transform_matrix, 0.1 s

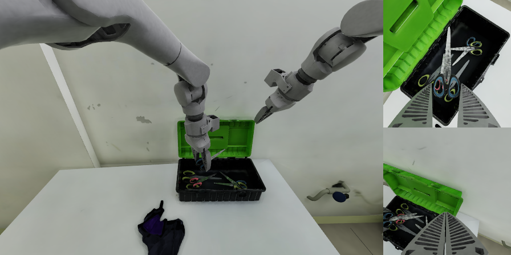R 630 -257 316, 48 22 -85, 42 -91 0, 0. L 540 -19 161, 12 -13 -98, -81 -58 -2, 61. Base. Camera 46 26 626, 86 0 -50, -1 -100 -1
right matrix: 0.769 0.420 0.482 0.630 0.359 -0.908 0.218 -0.257 0.529 0.005 -0.849 0.316; gripper: 0.000
left matrix: 0.573 -0.811 0.120 0.540 -0.801 -0.585 -0.127 -0.019 0.173 -0.023 -0.985 0.161; gripper: 0.061
base: 0.000 0.000 0.000

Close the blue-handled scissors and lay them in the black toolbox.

right matrix: 0.769 0.419 0.482 0.630 0.359 -0.908 0.218 -0.258 0.529 0.005 -0.849 0.316
left matrix: 0.551 -0.826 0.115 0.532 -0.811 -0.563 -0.157 -0.064 0.195 -0.007 -0.981 0.152; gripper: 0.054
